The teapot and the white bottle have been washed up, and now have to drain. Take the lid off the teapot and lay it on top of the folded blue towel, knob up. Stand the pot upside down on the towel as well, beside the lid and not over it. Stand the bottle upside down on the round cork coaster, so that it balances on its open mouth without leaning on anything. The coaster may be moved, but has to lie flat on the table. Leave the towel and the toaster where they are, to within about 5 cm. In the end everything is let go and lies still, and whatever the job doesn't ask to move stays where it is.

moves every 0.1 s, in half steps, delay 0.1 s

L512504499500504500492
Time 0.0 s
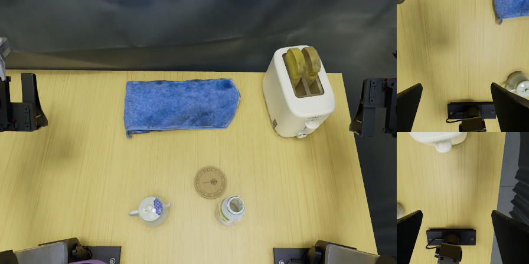C568 R583627311500586551600502496087 L411625310498587550600503499087

L522508497500508500492
L550518492502520500486
L573522487506530500491
L600530467508542500486
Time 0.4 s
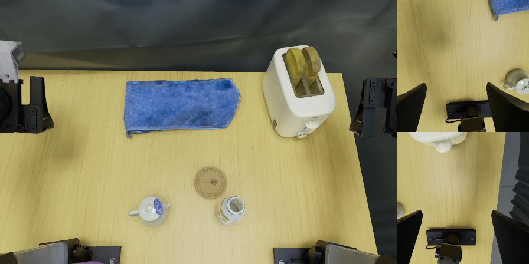C568 R583627311500586551600502496087 L417630309503588547599502490071

L616536453508550498491
L621548435508556498486
L619558427506558498491
L608568415504560496486
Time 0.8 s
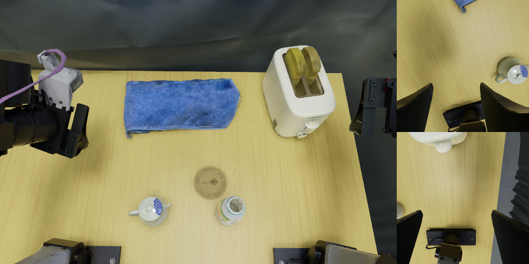C568 R583627311500586551600502496087 L437639300518587546591503459055

L600572411504558496491
L587578402504560496486
L579580396504560494491
L561582399504556494495
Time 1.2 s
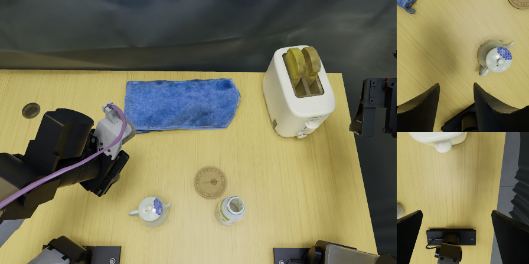C568 R583627311500586551600502496087 L451654283534586538571503430038

L550580406502552494500
L535568426500540496500
L527556443500532496500
L520532467500520494500
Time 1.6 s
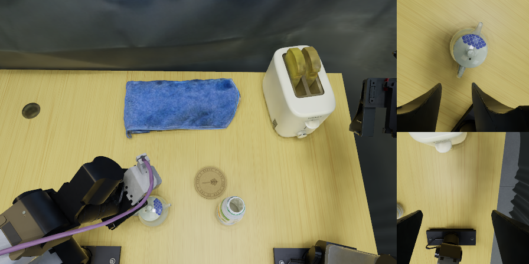C568 R583627311500586551600502496087 L457668270542586528551503414038

L515518481500512494500
L512504491502506494500
L508500492500504494500
L506496494502504494500
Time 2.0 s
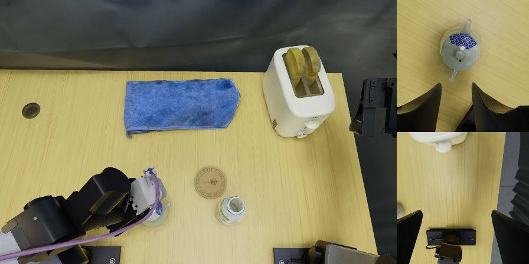C568 R583627311500586551600502496087 L457670268543586526548503412038

L506494496502502494500
L506494496502502494500
L506496496
L504496496
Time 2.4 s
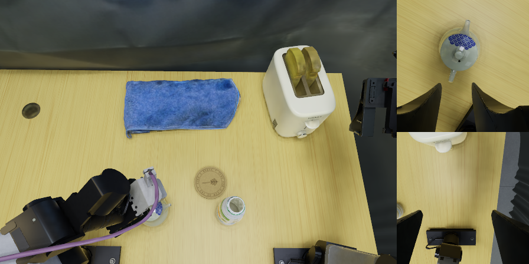C568 R583627311500586551600502496087 L458670268545585527548503412038

L504498498
hold
hold
hold
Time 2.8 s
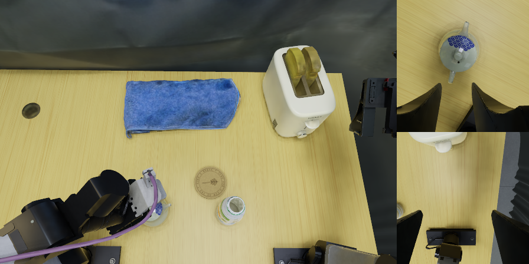C568 R583627311500586551600502496087 L458670268546585527547503412038

hold
L504508500
L506516502
L514538507498502502500
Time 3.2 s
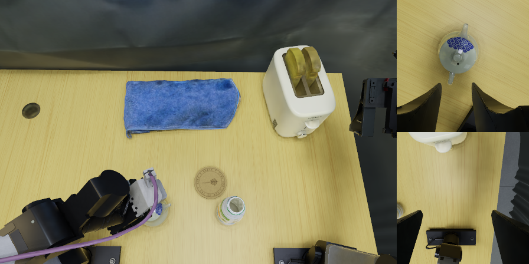C568 R583627311500586551600502496087 L459670268547584527547502412038

L519554513
L522562511
L520564509496500506500
L512548505496500506500
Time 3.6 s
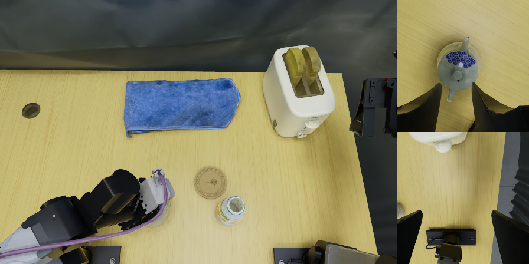C568 R583627311500586551600502496087 L464679271548584527546502411038

L506528504
L502514502
L498510502
L496508500
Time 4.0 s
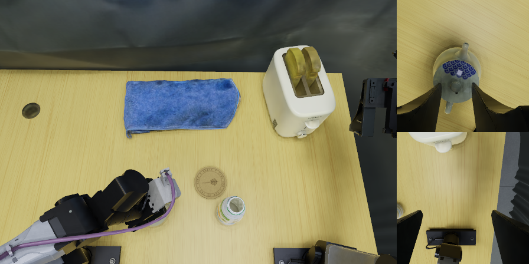C568 R583627311500586551600502496087 L465682271547584526546502411038

L496506502
L498506502
L498504502
L498504502
hold
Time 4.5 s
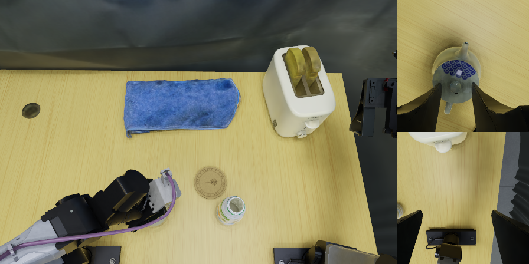C568 R583627311500586551600502496087 L465683271547585526546501411038

L498502502500498502463
L498502502502498500463
L498500502502500500483
L498500500500500500488
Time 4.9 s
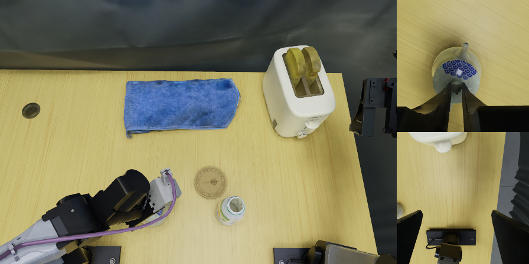C568 R583627311500586551600502496087 L465683271547585526546501411013

L498500500500500500488
L498500500500500500488
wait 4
L498494500
L498486500
L500466502
L504446504
L519420525504498496490
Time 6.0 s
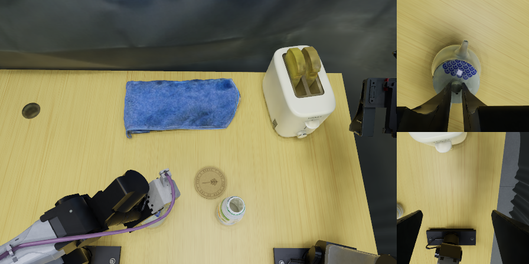C568 R583627311500586551600502496087 L462682269543587523546500411013

L538398548508494492490
L554396585508488492490
L559406611506482494490
L562424639504478496490
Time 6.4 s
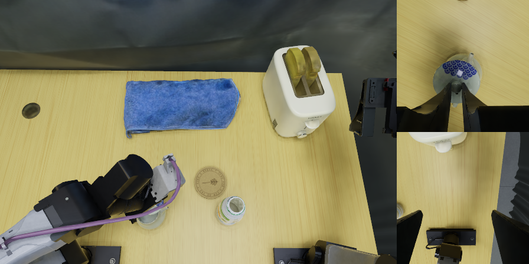C568 R583627311500586551600502496087 L469669279543586527552501414013

L561436651504478496490
L554452665506478496490
L548464668506478496490
L536480672506478496490
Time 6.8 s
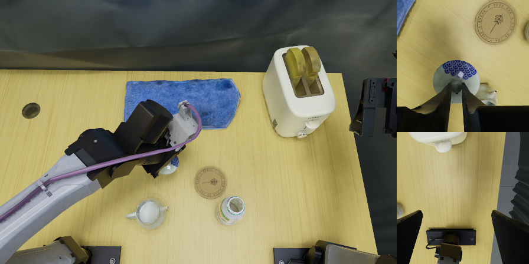C568 R583627311500586551600502496087 L479663305539586533563501423013

L526492675506478496490
L512506675504478498490
L504516674506478498490
L490530668504480498490
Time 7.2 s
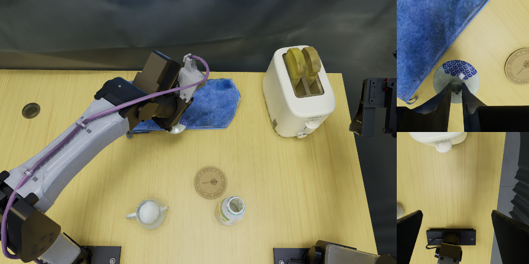C568 R583627311500586551600502496087 L482666333534586538573501432013

L479540661504480498490
L474552637504484498490
L475558613504486498490
L486554577506492498490
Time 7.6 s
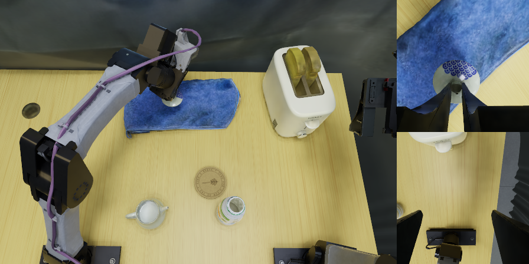C568 R583627311500586551600502496087 L478677354528587541581501441013

L495550556506496496490
L500536534506500496490
L499538518
L496540508
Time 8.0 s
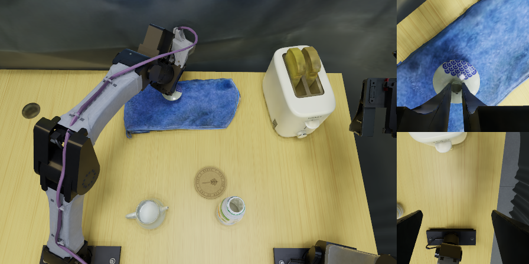C568 R583627311500586551600502496087 L478683361529584545582502443013

L496534506
L496524508
L496520508
L496518508
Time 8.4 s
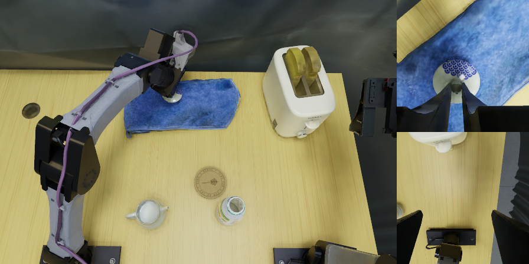C568 R583627311500586551600502496087 L478685360529585545582502442013

L498516508
L496514508
L498512506
L500506506
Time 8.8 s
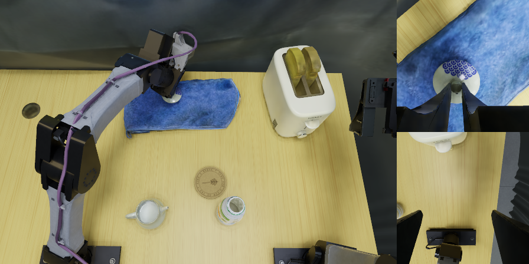C568 R583627311500586551600502496087 L477687361529585544582502442013

L502502504
L502500504
L502498504
L502498504
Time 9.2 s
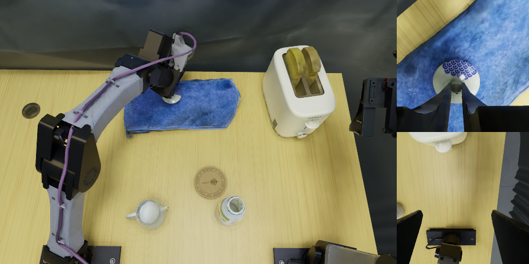C568 R583627311500586551600502496087 L477688361529585544581502442013

L502496504
L502496504
L502496504
L502496502
L502496502
L500496502
hold
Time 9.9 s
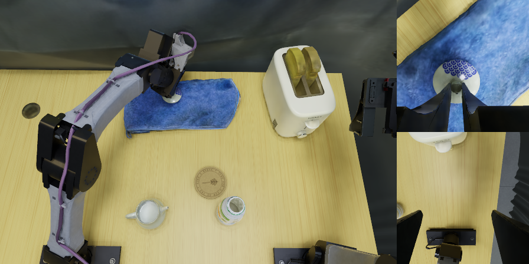C568 R583627311500586551600502496087 L477688361529585544581502442013

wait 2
R490504508500494500500 L500496500500500500525
R481508515500488500500 L500496500500500500525
R454518534502472500500 L500490498500500500520
R430526551502458502500 L500486498
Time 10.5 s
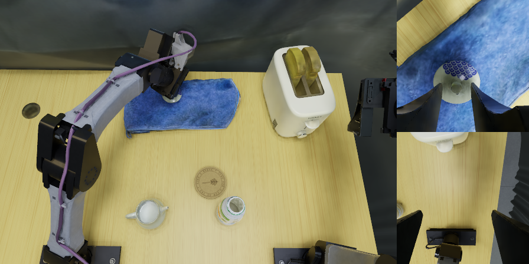C568 R581628313498586551600502500087 L477687362530585544581502442036

R395540557502442502500 L498468494
R369550562502430504500 L496450494
R348554549502424504500 L489428487
R340556539502422506500 L483408483506498498500
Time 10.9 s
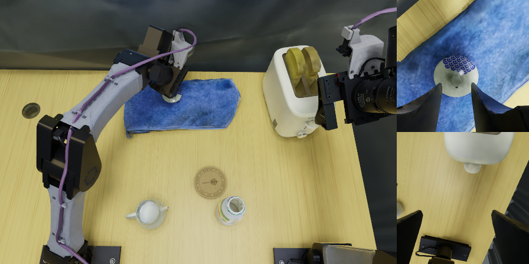C568 R561636322481585549594502533087 L476683360528587541581501442036

R337556521502422506500 L466384466512496497500
R335556508502422506500 L448354452518494493500
R334558490502424506500 L431346429522494491500
R333558478502424506500 L424366416520492491500
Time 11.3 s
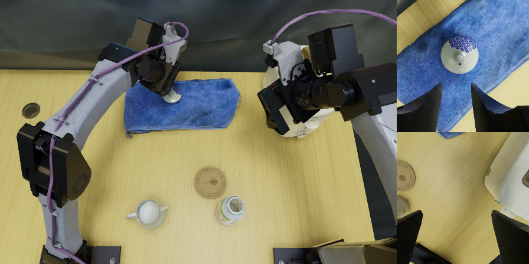C568 R534646324462584538573502568087 L469668354529584546583502445036

R338558459502426508500 L441416427514496495500
R340558449502426508500 L464454446508498496500
R347558433502428508500 L483486467
R349558423502428508500 L491496476
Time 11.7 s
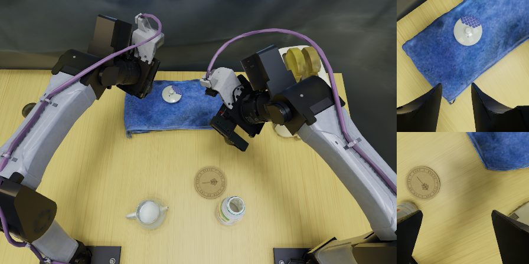C568 R508656316448582522542502590087 L462658347529580552585503447036

R358560407500430508500 L495492482
R364560400500430510500 L495488484
R375560386500432510500 L495488484
R383558379500432510500 L495488484
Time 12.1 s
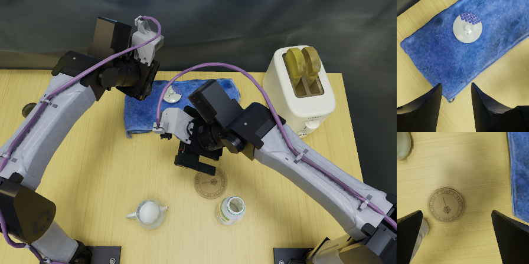C568 R486666300440580503508501600087 L462658346529581551585503447036

R398556373498436508500 L497486488
R408556378498440508500 L498488494
R429550397498450508500 L498494496
R446542411496460506500
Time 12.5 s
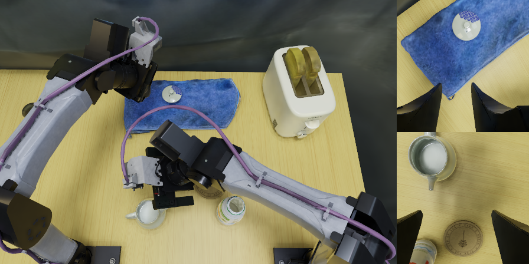C568 R472675280439578485476501597087 L461656345530580553585503447036

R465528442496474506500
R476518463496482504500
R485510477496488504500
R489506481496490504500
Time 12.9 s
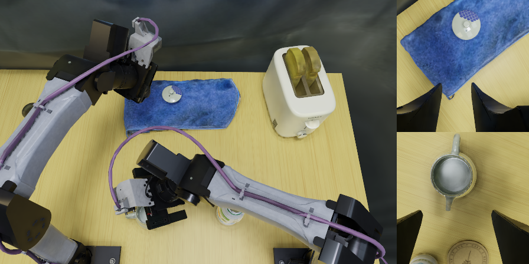C568 R469678274440578479468501595087 L461657344530580552585503447036

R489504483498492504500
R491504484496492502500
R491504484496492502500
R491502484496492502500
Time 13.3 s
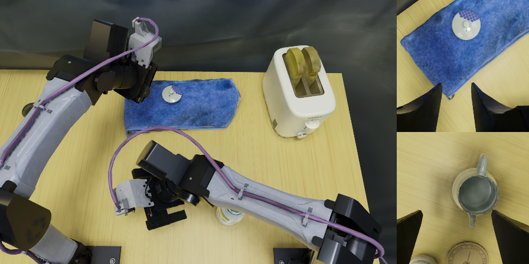C568 R468678274440577479467501594087 L461657344530580552585503447036

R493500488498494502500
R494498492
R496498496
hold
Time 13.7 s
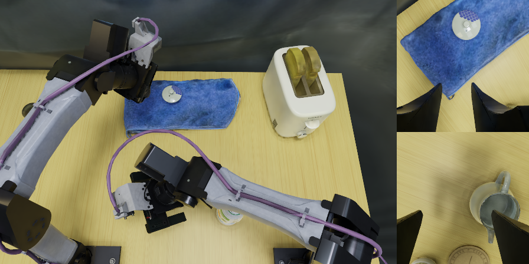C568 R468679272441577476465502594087 L461657344530580552585503447036

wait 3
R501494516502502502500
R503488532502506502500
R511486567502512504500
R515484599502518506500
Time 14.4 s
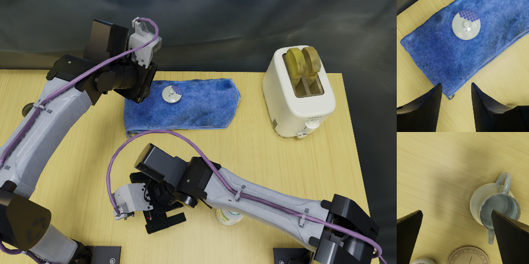C568 R468679273440576476465502594087 L461657344530580552585503447036

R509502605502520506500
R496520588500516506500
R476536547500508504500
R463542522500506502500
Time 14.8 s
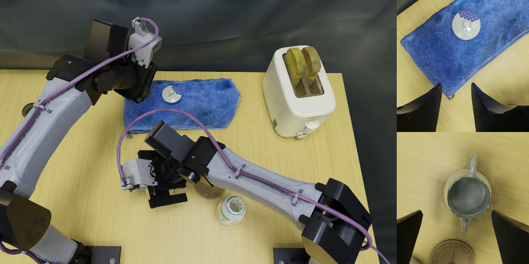C568 R468684286437576481473502596087 L461657344530580552585503447036

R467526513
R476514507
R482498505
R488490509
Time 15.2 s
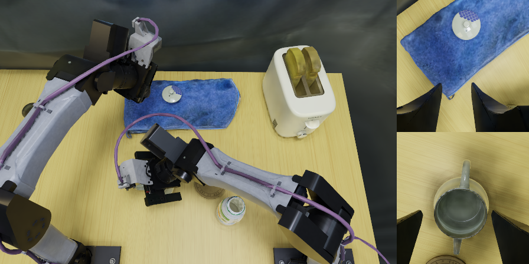C568 R464689287437575481473502596087 L461657344530580552585503447036

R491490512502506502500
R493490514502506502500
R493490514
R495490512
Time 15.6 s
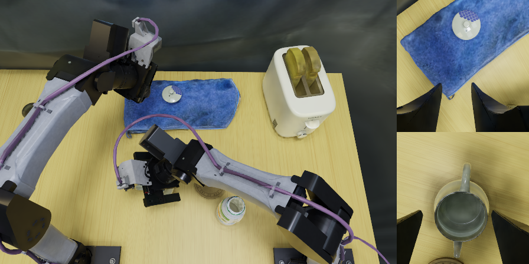C568 R464689287437575481474502596087 L461657344530580552585503447036

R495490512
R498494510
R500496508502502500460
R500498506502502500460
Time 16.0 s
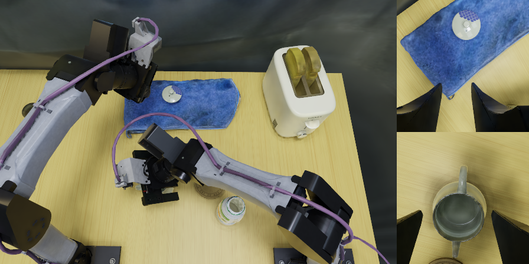C568 R463688288436575482475502597070 L461657344530580552585503447036

R500498504502500500460
R502500504500500500460
R502500504502500500460
R500500502502500500460
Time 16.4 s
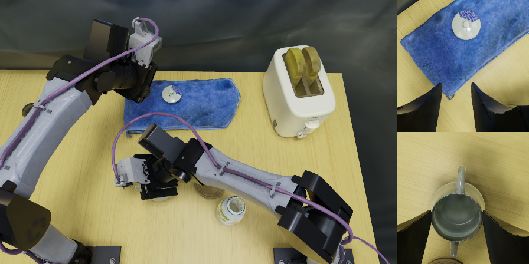C568 R463688288436575482475502597063 L461657344530580552585503447036

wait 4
R502494502 L494498498496498496500
R502488502 L486496495490498490500
R500470502 L473492485481494477500
R500452502 L467486476472492465500
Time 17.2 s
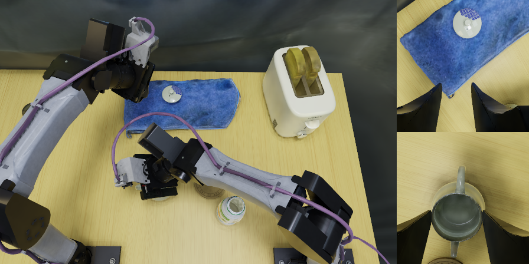C568 R464688288437576483476502597063 L458657343532581549585498448036

R495432516505496512490 L467472468465486444500
R491416532511494523490 L474456463459482428500
R497408562522490539490 L486446461456478416500
R500394590533488556490 L498440460454476408500
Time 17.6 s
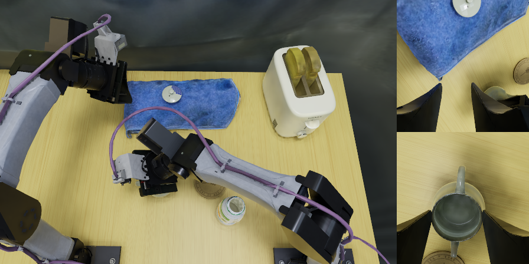C568 R463683293434574486476497597063 L448656338549580536586463465036

R511386607551482566490 L508442460450476404500
R531394602561478565490 L512450457444476403500
R538408586569474557490 L514458461440478405500
R541416576576474552490 L513460469440480407500
